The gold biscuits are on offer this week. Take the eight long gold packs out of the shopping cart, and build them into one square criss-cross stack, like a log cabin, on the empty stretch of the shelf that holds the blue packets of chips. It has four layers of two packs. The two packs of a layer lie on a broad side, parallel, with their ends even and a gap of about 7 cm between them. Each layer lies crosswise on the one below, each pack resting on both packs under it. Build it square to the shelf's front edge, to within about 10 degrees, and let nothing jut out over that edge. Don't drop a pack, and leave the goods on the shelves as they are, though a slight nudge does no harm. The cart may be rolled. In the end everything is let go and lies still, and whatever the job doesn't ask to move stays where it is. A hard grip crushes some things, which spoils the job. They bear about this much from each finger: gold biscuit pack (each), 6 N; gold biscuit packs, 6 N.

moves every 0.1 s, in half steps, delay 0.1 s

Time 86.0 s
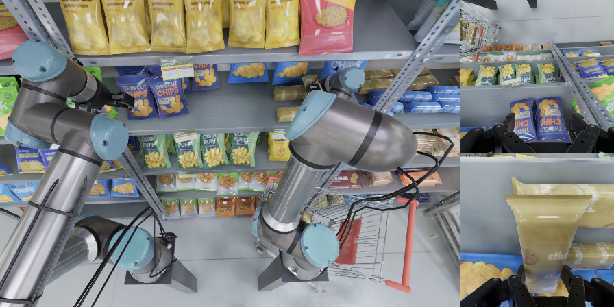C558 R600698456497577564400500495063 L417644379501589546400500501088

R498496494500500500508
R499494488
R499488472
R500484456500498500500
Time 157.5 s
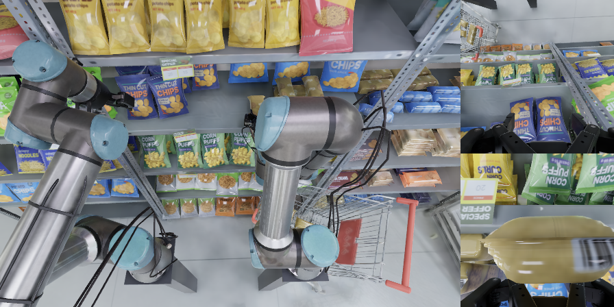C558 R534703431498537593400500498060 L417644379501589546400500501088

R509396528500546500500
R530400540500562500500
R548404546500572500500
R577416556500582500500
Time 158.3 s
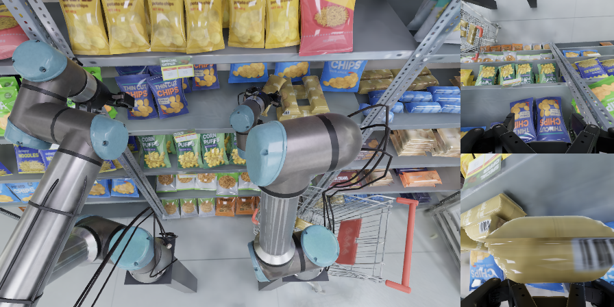C558 R549682443550538578416500554060 L417644379501589546400500501088

R637478567500588498500
R623490560500582498500
R611500556500574498500
R596510549500568498500
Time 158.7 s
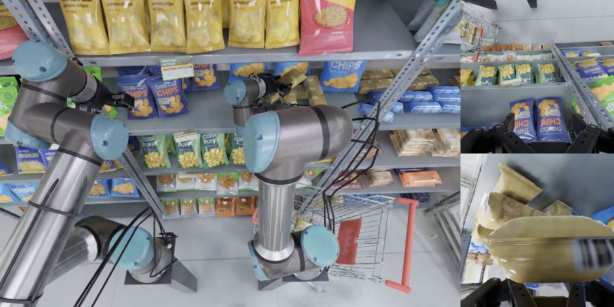C558 R565679451574538555441500580060 L417644379501589546400500501088

R586516544500562498500
R576520540500556498500
R568522538500552498500
R562522537500548498500
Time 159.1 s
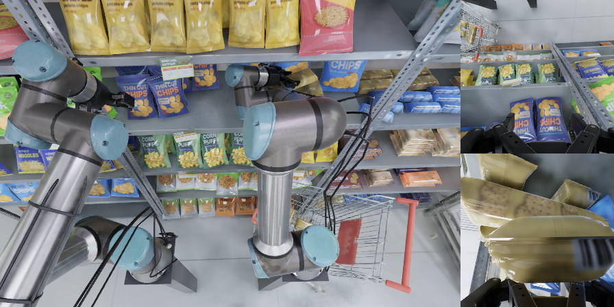C558 R574681456585538537460500592060 L417644379501589546400500501088

R558520537500546498500
R552520539500542498500
R550520541500540500500
R544518540500534500500
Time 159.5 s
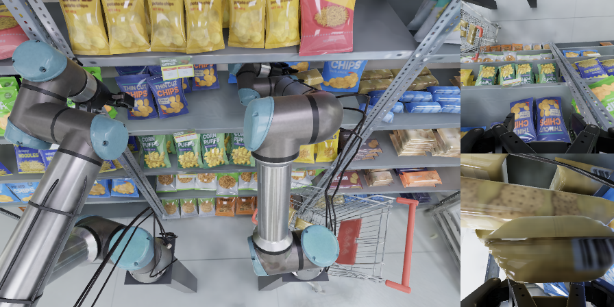C558 R582683461591538518481500598060 L417644379501589546400500501088

R538518542500530500500
R530516538500522500500
R522514533500516500500
R515512525500510500500
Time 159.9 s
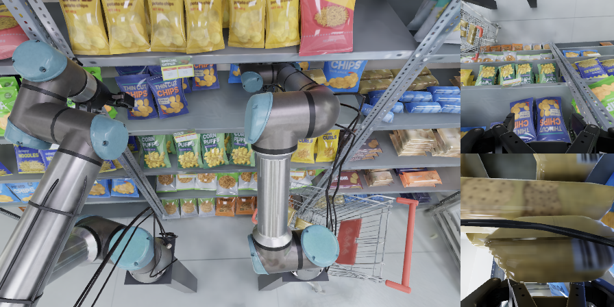C558 R586685465592538507492500600060 L417644379501589546400500501088

R509512518500506500500
R505510510
R504508506
R504506504
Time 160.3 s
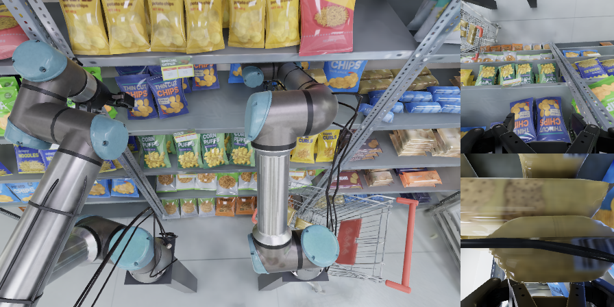C558 R587686467592538505495499600060 L417644379501589546400500501088

R504504502
R502504502
R502504500
hold
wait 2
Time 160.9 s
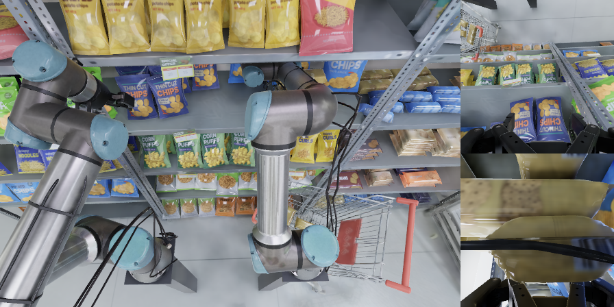C558 R587687468592538505495500600060 L417644379501589546400500501088

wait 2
R500500500500500500511
R500502500500500500511
R500500500500500500511
R500500500500500500511
